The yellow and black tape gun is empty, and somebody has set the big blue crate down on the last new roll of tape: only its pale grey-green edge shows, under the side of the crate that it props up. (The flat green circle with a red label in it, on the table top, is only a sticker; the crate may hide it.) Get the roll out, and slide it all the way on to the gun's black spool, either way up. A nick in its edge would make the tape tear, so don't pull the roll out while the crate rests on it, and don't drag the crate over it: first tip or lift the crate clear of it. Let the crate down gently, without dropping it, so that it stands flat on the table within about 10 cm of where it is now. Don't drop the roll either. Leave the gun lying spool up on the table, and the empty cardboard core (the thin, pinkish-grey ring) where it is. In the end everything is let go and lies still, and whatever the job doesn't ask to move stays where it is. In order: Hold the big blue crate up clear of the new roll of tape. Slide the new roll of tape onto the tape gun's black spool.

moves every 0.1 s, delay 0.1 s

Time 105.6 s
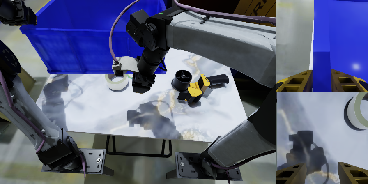C557 R497605325466594502500498600039 L399581381505582557600494501021

R470511526512502500500 L499490500
R475507523511502500500 L499493500
R472507524511502501500 L498500501496500500490
R471505528513502502500 L498508502493500498490
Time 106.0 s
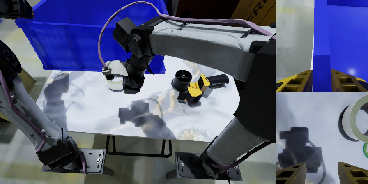C557 R490611328468594508499491600039 L399574381503580560600496501021

R469506531512502502500 L498510502492500498490
R469509530511502502500 L497516505491500497490
R478504524508502502500 L496526505490500497490
R481503522507502503500 L496531505489500496490
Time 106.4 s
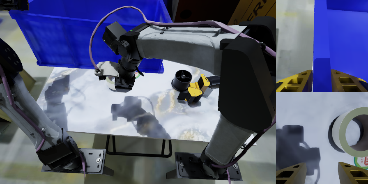C557 R483615334468594515499483599039 L400567381502578562600497500021

R482501520507502503500 L496532505489500496490
R481503520506502503500 L496531505489500496490
R485502516505502502500 L496531505489500497490
R487501514504502502500 L496531504490500497490
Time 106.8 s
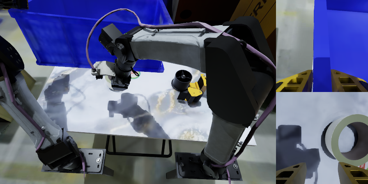C557 R479618338468593519499480598039 L399567382502579561600497500021

R488499514504501502500 L496531503490500497490
R487499514505501502500 L496531503490499497490
R487501513504501502500 L496531503490500497490
R488501513504501501500 L496530503490499497490
